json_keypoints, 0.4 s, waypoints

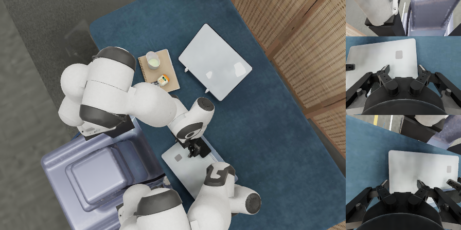R 286 -288 43, -19 20 -96, -20 95 23, 85. L 246 -70 36, -39 -29 -88, -19 95 -23, 85. Camera 157 -130 1369, 8 16 -98, 89 -45 0
{"right": {"points": [309.6, -312.1, 158.1, 296.9, -338.4, 30.4, 275.9, -238.5, 55.1]}, "left": {"points": [292.4, -35.7, 141.4, 236.1, -20.4, 24.2, 256.1, -120.5, 48.4]}}

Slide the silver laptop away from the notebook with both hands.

{"right": {"points": [326.2, -358.5, 157.4, 309.5, -383.3, 29.9, 288.4, -284.0, 56.5]}, "left": {"points": [313.2, -113.4, 149.2, 256.6, -102.2, 31.7, 277.6, -201.0, 58.6]}}
